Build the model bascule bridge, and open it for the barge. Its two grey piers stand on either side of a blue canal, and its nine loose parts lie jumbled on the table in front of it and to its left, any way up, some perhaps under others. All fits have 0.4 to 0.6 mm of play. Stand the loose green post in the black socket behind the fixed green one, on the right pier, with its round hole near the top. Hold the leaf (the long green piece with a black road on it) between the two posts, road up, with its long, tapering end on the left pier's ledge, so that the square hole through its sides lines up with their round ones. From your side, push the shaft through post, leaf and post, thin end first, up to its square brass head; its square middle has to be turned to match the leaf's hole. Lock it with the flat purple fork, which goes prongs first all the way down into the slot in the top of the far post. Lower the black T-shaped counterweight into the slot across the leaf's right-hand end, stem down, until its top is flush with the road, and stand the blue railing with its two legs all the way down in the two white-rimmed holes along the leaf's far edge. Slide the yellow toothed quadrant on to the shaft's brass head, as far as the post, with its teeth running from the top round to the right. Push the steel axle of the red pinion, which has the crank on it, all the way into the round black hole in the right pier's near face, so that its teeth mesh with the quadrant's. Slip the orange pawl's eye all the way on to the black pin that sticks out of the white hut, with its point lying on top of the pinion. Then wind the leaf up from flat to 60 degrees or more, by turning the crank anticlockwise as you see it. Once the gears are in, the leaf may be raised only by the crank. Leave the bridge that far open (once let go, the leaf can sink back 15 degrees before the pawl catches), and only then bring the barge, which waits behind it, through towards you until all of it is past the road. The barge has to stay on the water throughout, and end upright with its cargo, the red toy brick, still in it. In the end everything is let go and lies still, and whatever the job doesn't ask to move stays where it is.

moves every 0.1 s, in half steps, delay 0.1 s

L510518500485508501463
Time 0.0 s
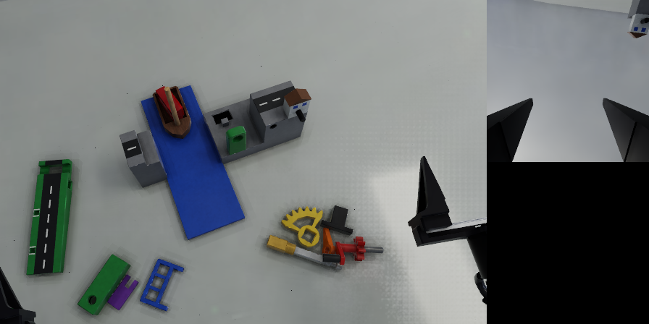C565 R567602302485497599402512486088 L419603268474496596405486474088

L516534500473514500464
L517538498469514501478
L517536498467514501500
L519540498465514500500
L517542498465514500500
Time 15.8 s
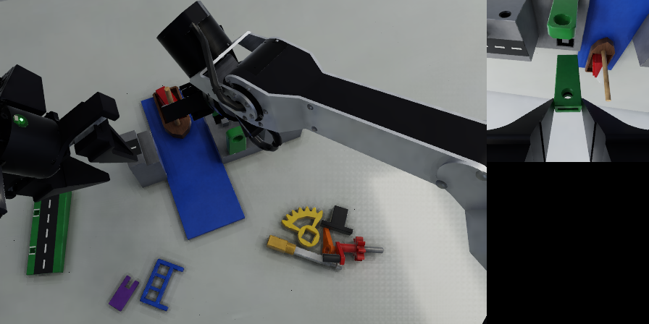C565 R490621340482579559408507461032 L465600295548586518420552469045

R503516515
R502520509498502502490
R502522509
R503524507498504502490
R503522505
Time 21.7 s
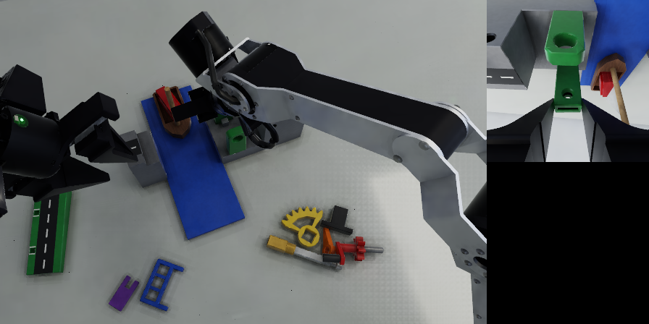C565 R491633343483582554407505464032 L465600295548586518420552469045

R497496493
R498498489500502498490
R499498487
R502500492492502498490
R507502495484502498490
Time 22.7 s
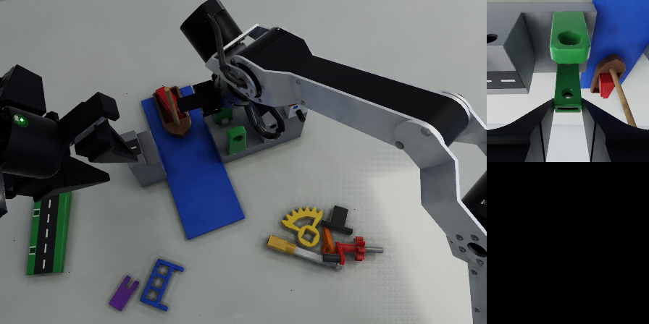C565 R492634344480587546407498464032 L465600295548586518420552469045

R495502495507506495490
R500502498506502499490
R504506501502498502490
R506504501
R502504498
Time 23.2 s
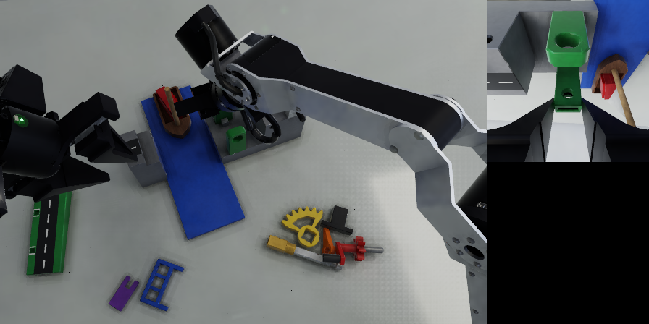C565 R491635344481585549407500464032 L465600295548586518420552469045

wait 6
R502506498
R502510498
R502516500498500498490
R502520500497500497490
R502522502493502496490
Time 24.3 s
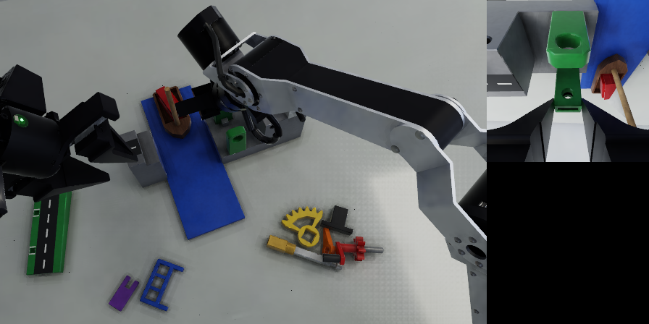C565 R491635344481585549407500464032 L465600295548586518420552469045

R502526502491502496490
R502518500495500497490
R502508500
R502508498
R502510498
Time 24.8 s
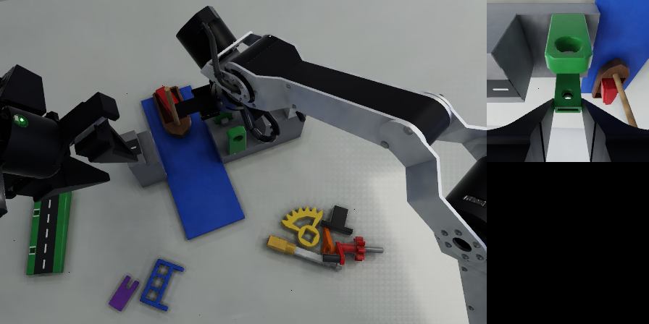C565 R491637345482586547407500464032 L465600295548586518420552469045

R502508500
R502508500
R502508500
R502508498
R502508498
R502508500
R502508498
R502508498
R502508498
R502508498498502498518
R502508498498502498518
R502506498498500498516
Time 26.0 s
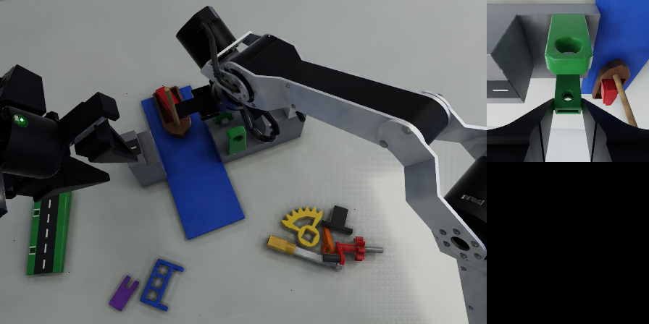C565 R492643343485589543407502464047 L465600295548586518420552469045

R494480507505500505500
R491468510507500506500
R492474508505500505500
R495486505
R504462484
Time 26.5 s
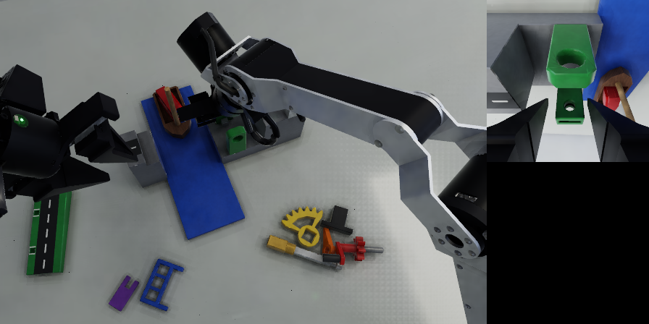C565 R492640344483588545407501464049 L465600295548586518420552469045

R508432463
R523426454498492500481
R534442450496482501481
R533472462494486499489
R543486463493482496500
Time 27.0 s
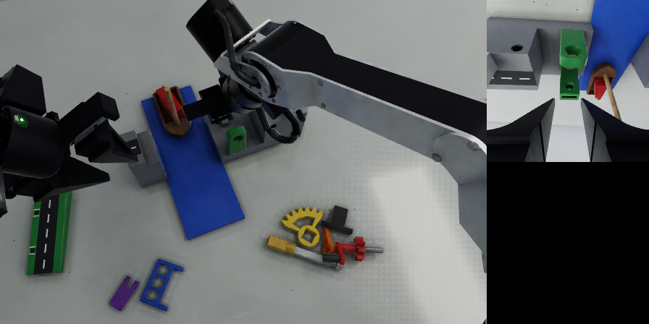C565 R497627336480588542410500457031 L465600295548586518420552469045

R551490454489474495500
R548492460488480497500
R548492460490480500500
R554500453490474498500
R550502460491480496500
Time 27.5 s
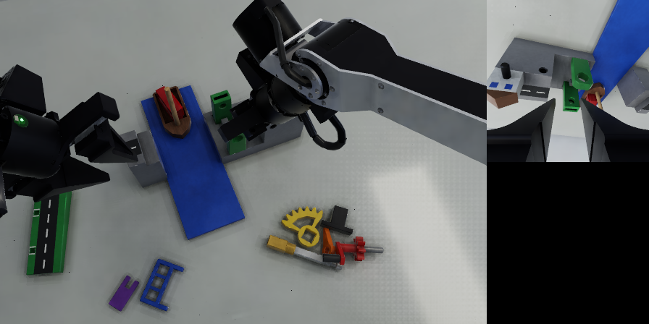C565 R508626326474592530422498438031 L465600295548586518420552469045

R548506460490480498500
R550512452488474497500
R549514458489480495500
R548516460490480498500
R551520454488476497500
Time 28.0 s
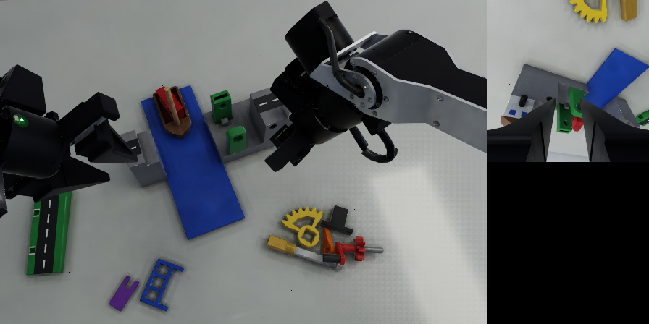C565 R518628317471594517436494424031 L465600295548586518420552469045

R549518458488482497500
R547520457488480497500
R551522454488474497500
R548520460491480496500
R547518457490480498500
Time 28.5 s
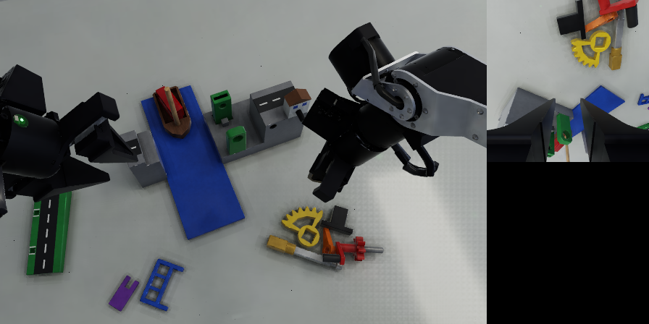C565 R530633307472596504452489413031 L465600295548586518420552469045

R550520452488474497500
R547518457488482497500
R547518457488482497500
R550520452488476497500
R545518457488480497500
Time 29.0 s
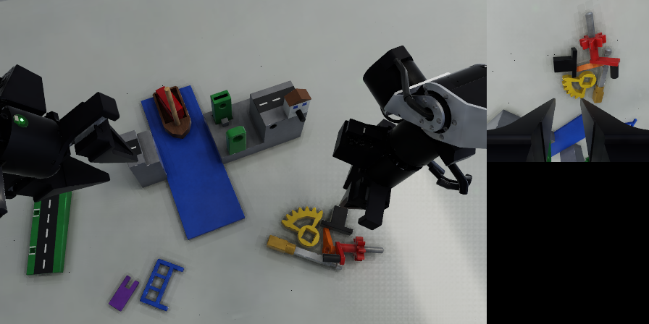C565 R542637297474596491472483406031 L465600295548586518420552469045

R545516457488480497500
R544516459488478497500
R542516460488482497500
R527510473492490498500
R517516481495494497500
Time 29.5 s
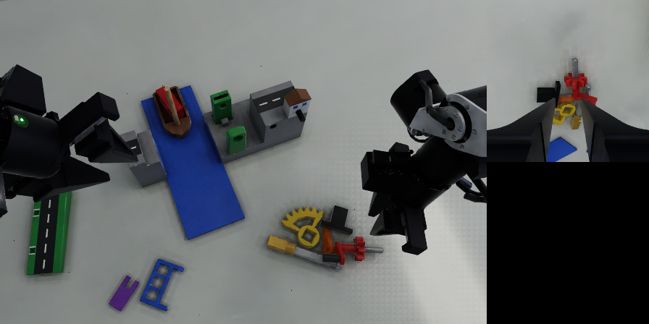C565 R550641288478595479487476404031 L465600295548586518420552469045

R510520484497494497500
R508524483
R507522487498496500500
R507518489
R506516491498496500500
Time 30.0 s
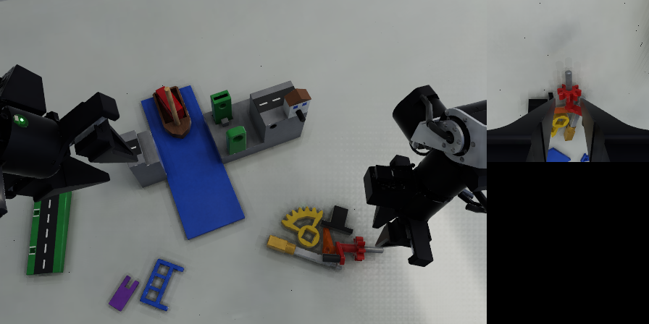C565 R552645285479595477490475404031 L465600295548586518420552469045

R504516491
R504518491498496498500
R504514491
R503510495
R503506497
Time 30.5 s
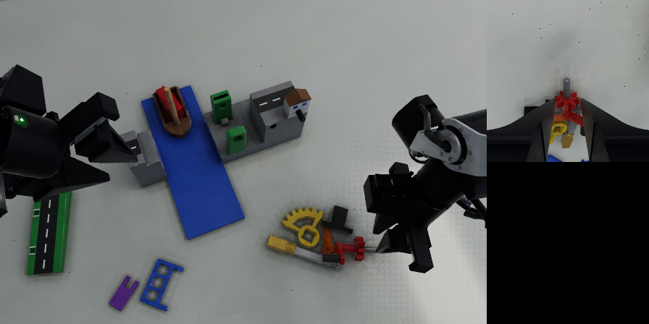C565 R553647284480595477491474404031 L465600295548586518420552469045

R500504498
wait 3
R499516496
R495526493
R494528490
R494522490
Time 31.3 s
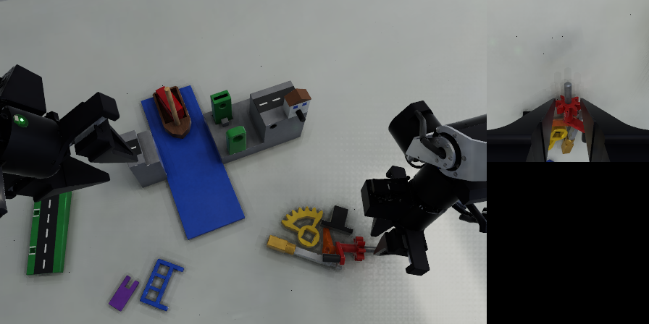C565 R552651283480595477492475404031 L465600295548586518420552469045

R495516493
R495514493
R495514495
R495514495
R495514493
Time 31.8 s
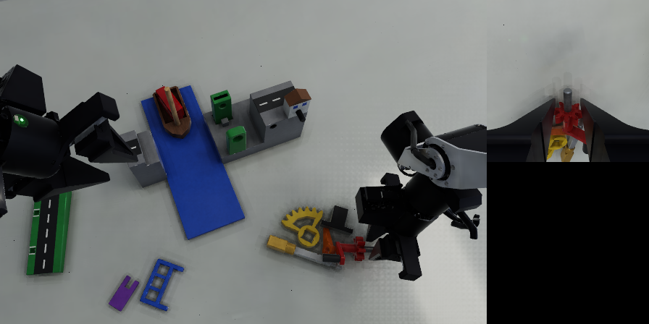C565 R552655282480595477492475404031 L465600295548586518420552469045

R497512493
R497506495500498500469
R497502497500498500469
R496500499500500500483
R498500500500500500491
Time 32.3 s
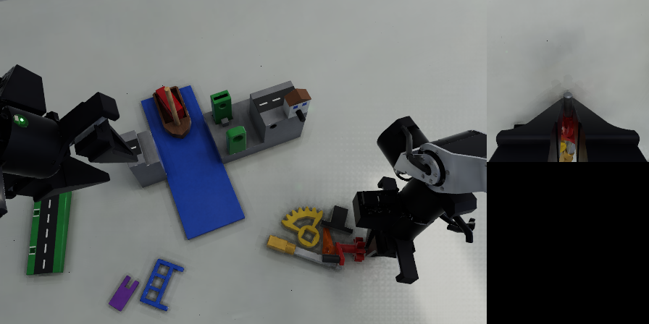C565 R551656282481595477492475404010 L465600295548586518420552469045

R498500500500500500491
R498500500500500502491
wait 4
R500468500
R500436500498502498491
R498438510497514495491
R496456520500524492491
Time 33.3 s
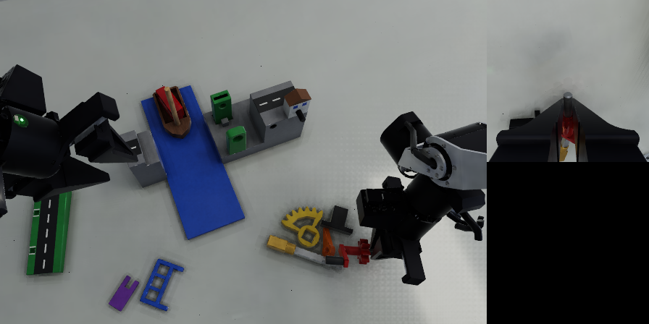C565 R552649281481595475488472405010 L465600295548586518420552469045

R498478516494530488491
R499488514491534488491
R498492516491534488491
R501494515489534485491
R501494515489536485491
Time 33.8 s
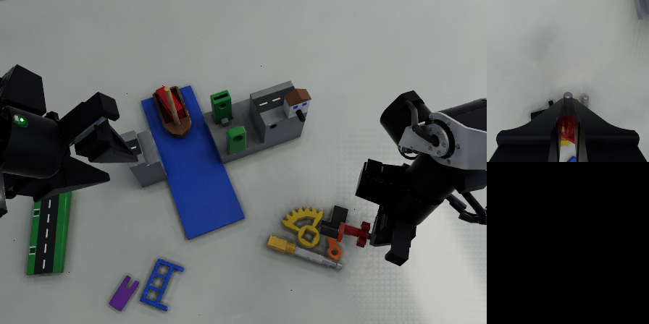C565 R551646285483595473457469416010 L465600295548586518420552469045

R501494515489536485491
R503494515491536486491
R502496517491536486491
R501496515489534485491
R503496515489534485491
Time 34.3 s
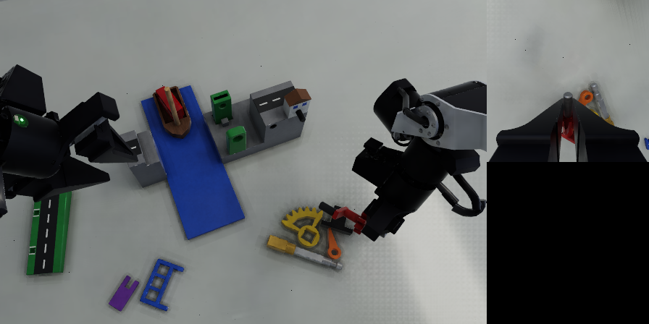C565 R551645288485594470428469437010 L465600295548586518420552469045

R503496515491536484491
R503496515491536484491
R501496515491534484491
R501498515491534484491
R501498515491534484491
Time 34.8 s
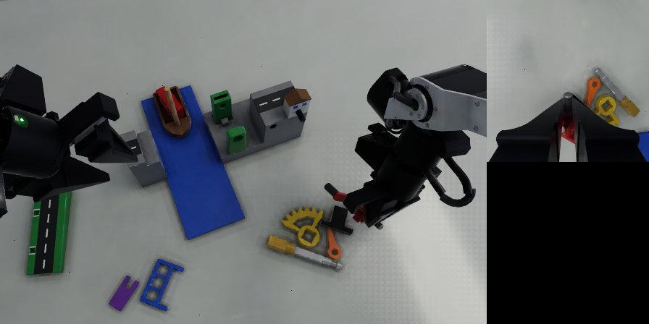C565 R551645292488594467409477466010 L465600295548586518420552469045

R503496515491534484491
R503496515491536484491
R503496515491536484491
R503498515492534482491
R503498515492534482491
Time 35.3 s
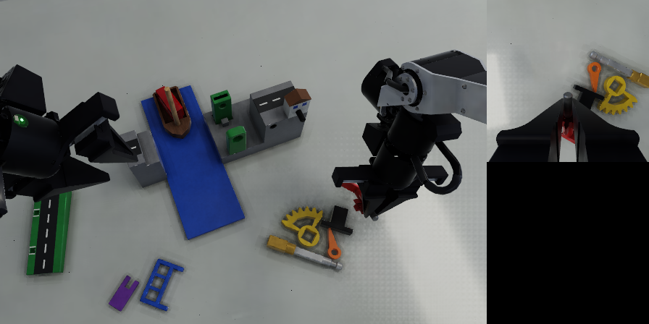C565 R551645295491593464401490499010 L465600295548586518420552469045

R501498513492534482491
R501498513492534482491
R501500513492534482491
R503500515494534482491
R503500513494534482491
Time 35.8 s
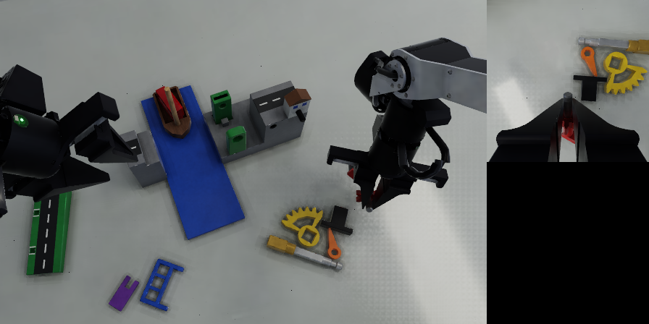C565 R550646299493592461406507533010 L465600295548586518420552469045

R503498513492534480491
R503498513492534480491
R503500515494534482491
R503500513494534480491
R503500513492534480491
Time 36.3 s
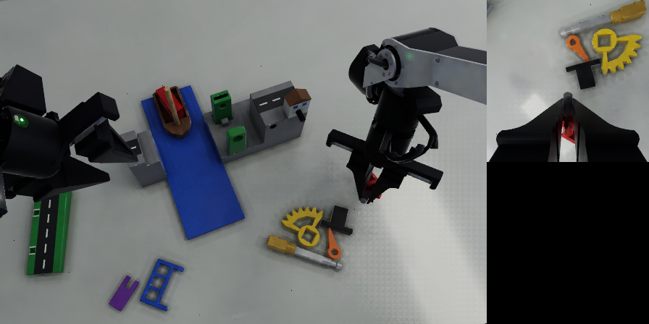C565 R550646301495591458422523558010 L465600295548586518420552469045

R503500513494532480491
R503500513494532480491
R503500513495534478491
R503502513495534478491
R504502511495532478491
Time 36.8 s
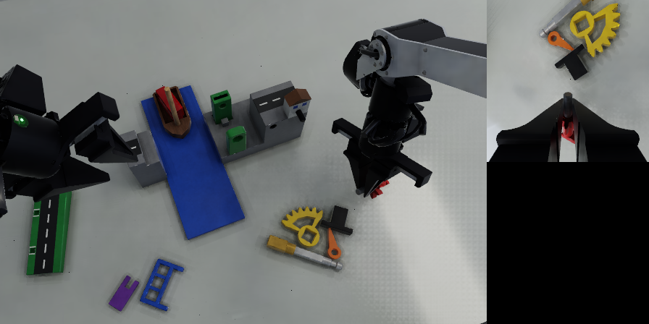C565 R550647304498589454451539578010 L465600295548586518420552469045

R504502511495532478491
R504500511494532480491
R503500513494534480491
R504506511496530481491
R504514511496526483491
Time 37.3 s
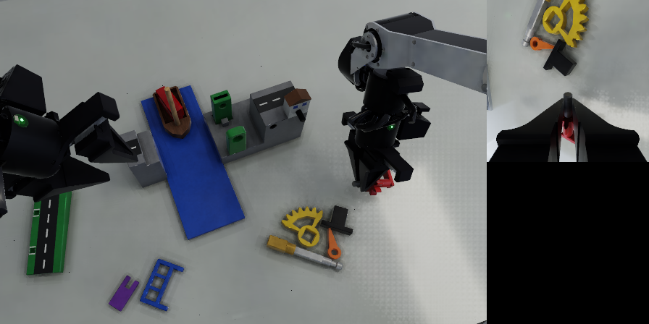C565 R550648307500587451483548586010 L465600295548586518420552469045

R503518505496516489491
R504520501497506495491
R504518501
R504514501
R504514499
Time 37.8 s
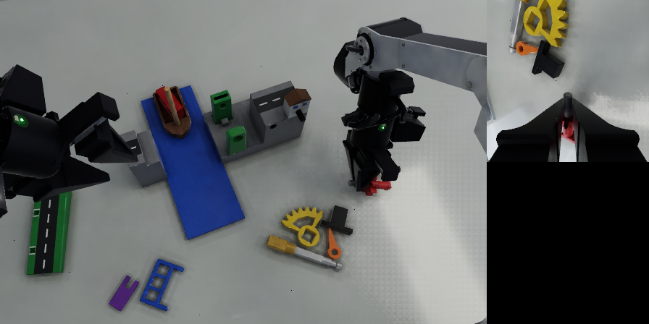C565 R550652308500587451488549586010 L465600295548586518420552469045

R504510499
R504510499
R504510501
R504506501500500500514
R504502499500500500511
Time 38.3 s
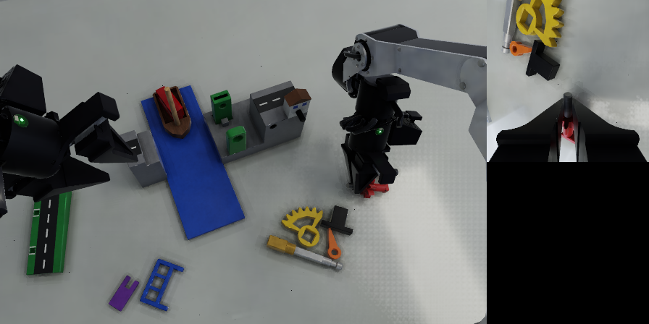C565 R550655308500587451488549586011 L465600295548586518420552469045

R504500499500500500508
hold
R504498501
R504498501
hold
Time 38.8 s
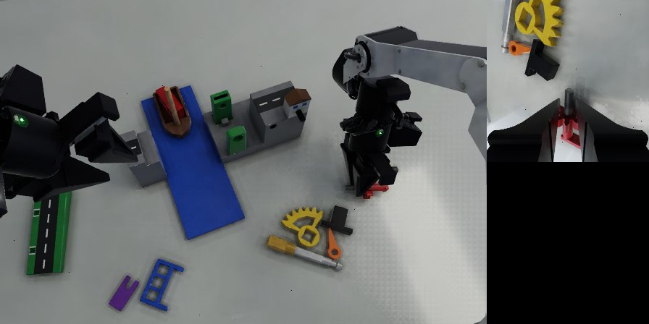C565 R551655308500587450488549586019 L465600295548586518420552469045

hold
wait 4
R500482510 L521520497491490502493
R499464520 L545540492483482504493
R499464524 L548540488485488503495
R498462526 L548542488485486503500
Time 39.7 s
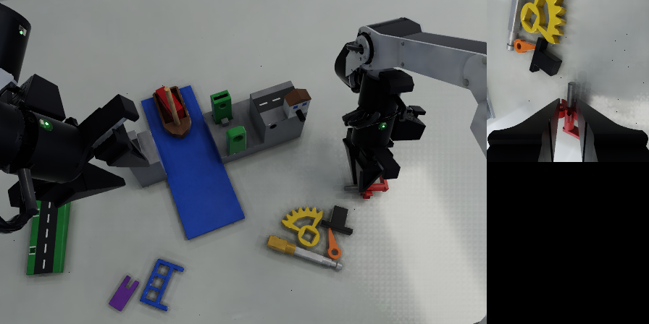C565 R551650310500587450488550586019 L471604293546588516422548459038

R498454526 L549550491480480506500
R499464524 L541542491485486505500
R499484514 L545544490485488505500
R499498504 L549548491483480504500
L543540491485486503500
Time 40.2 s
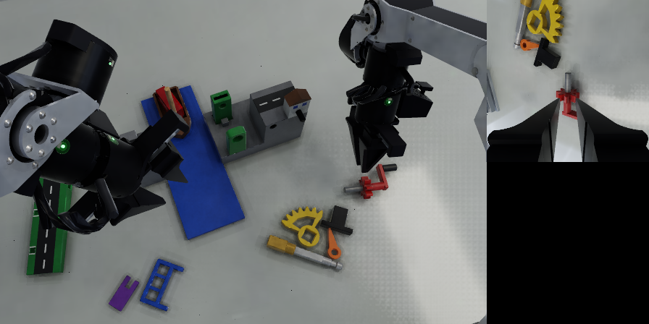C565 R551644314500587451488548587019 L481614292540591511431538439038

L543546489483486504500
L549550491482480506500
L543542491487486505500
L543544489485488503500
L549548491481480504500
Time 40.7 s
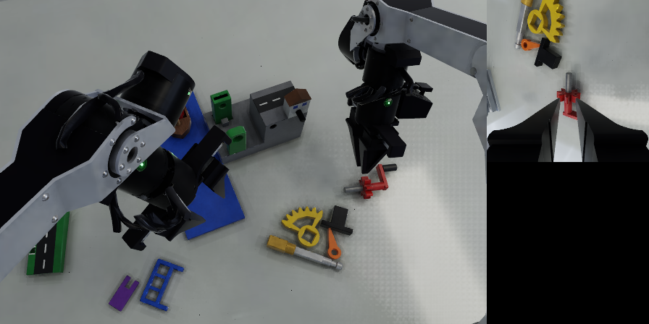C565 R551644314500587450488549586019 L492625289536593503442525422038

L541542493485484505500
L545544492485486505500
L551546493483480504500
L544538496487486501500
L544542494487488503500
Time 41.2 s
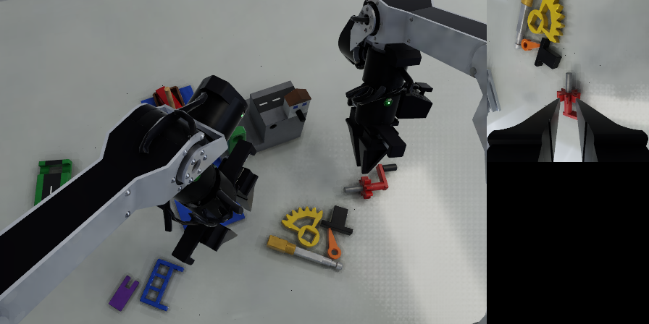C565 R551644314500587450488549586019 L502634287533594496453512413038

L544542494485482505500
L544540496485484503500
L536538494491492502500
L525532498496496501500
L519528498
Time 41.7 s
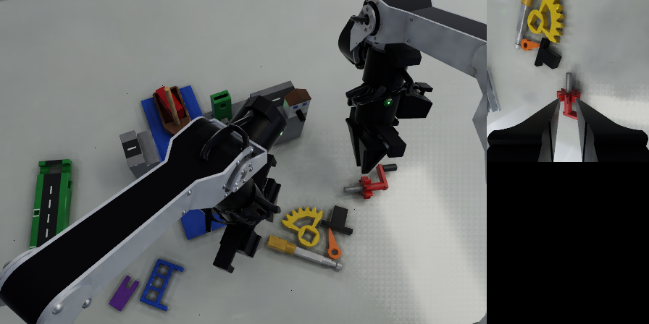C565 R551644314500587450488549586019 L510642285531594490464502407038

L515522499498498500500
L511520498498496500500
L511516496
L511516496498498500500
L509516496
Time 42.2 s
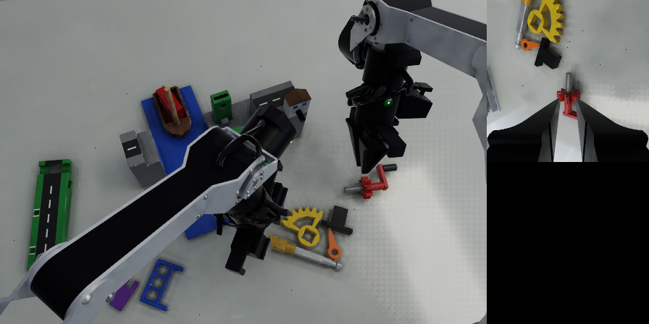C565 R551644314500587450488549586019 L513646286532594490466502406038

L509518496496498501500
L507514497
L504508499
hold
hold
